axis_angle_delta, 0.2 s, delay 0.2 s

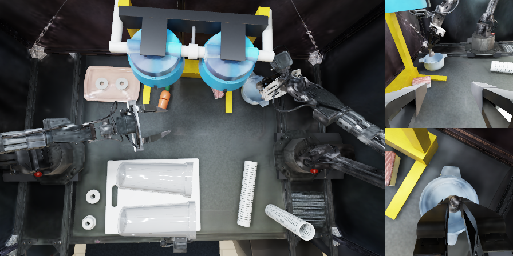R 278 -310 117, 48 26 -84, 50 -87 2, 14. L 106 49 210, 19 -95 -24, -98 -17 -10, 61. Camera -7 0 856, 14 -5 -99, -1 -100 5

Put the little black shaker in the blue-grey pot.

right position: 1.6 -0.8 -3.1; rotation: 0.18 0.31 -0.93 2.5; gripper: 0.0
left position: 0.0 0.0 0.0; rotation: -0.59 0.76 0.28 0.1
